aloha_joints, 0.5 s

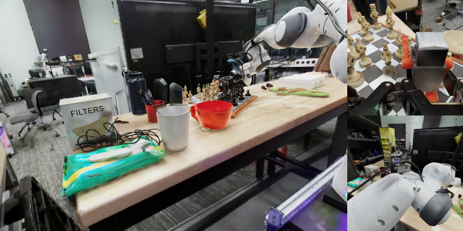R joints -36 61 5 -57 63 92 64, 740 -202 79, 37 86 -35, 91 -40 -3, 44. Camera -71 580 266, 83 -47 -31, -52 -85 -8
[-0.637, 1.062, 0.091, -0.986, 1.101, 1.602, 1.109, 0.51]

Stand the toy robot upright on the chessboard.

[-0.630, 1.085, 0.085, -0.992, 1.099, 1.643, 1.055, 0.05]
